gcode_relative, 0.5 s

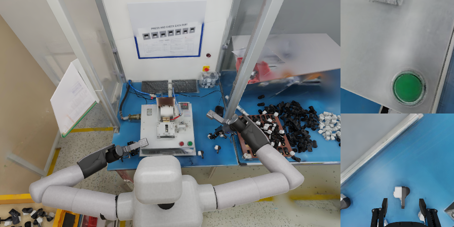R 421 -323 66, 30 28 -91, 69 -73 0, 59. L 387 186 29, 48 -26 -84, -87 -29 -40, 47. Camera -136 -25 1158, 56 -2 -83, -8 -100 -3

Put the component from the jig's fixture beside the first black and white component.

T1 G91 G1 X0.0 Y0.0 Z0.0 A0.0 B0.0 C0.0 S57.1
T2 G91 G1 X-0.2 Y0.2 Z-0.2 A0.0 B0.0 C0.0 S47.3
